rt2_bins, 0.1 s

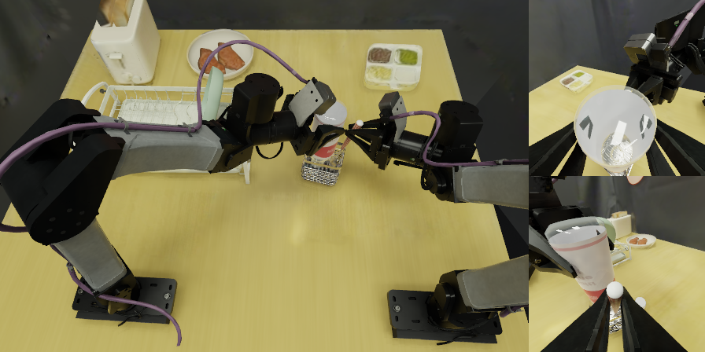R 327 -141 169, 47 86 -22, 86 -50 -13, 12. L 325 -89 207, 37 -89 -27, -92 -39 0, 56. Camera -74 7 710, 47 5 -88, 5 -100 -3

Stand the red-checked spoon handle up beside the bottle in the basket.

0 128 128 128 128 128 128 255 128 128 128 128 128 128 127
